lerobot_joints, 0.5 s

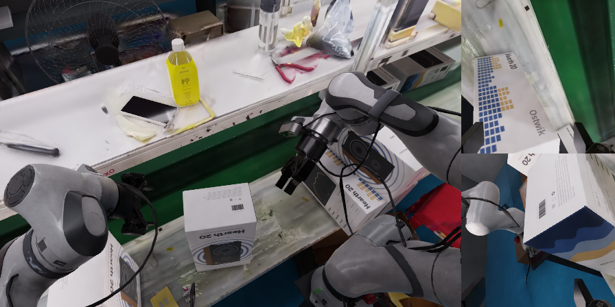R joints 7 -38 -26 -149 35 79 -63, 240 -202 385, -30 82 -49, 60 -24 -77, 88. L joints -22 -42 8 -147 -23 120 -71, 369 126 384, 14 -47 -87, 87 -35 34, 88. Camera -44 119 1067, 54 -30 -79, -49 -87 0
{"right_j1.pos": 6.7, "right_j2.pos": -38.0, "right_j3.pos": -25.9, "right_j4.pos": -148.8, "right_j5.pos": 34.6, "right_j6.pos": 79.1, "right_j7.pos": -63.4, "right_grip.pos": 100, "left_j1.pos": -21.6, "left_j2.pos": -41.5, "left_j3.pos": 8.1, "left_j4.pos": -147.3, "left_j5.pos": -23.0, "left_j6.pos": 120.2, "left_j7.pos": -70.6, "left_grip.pos": 100}

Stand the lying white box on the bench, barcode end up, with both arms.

{"done": true}
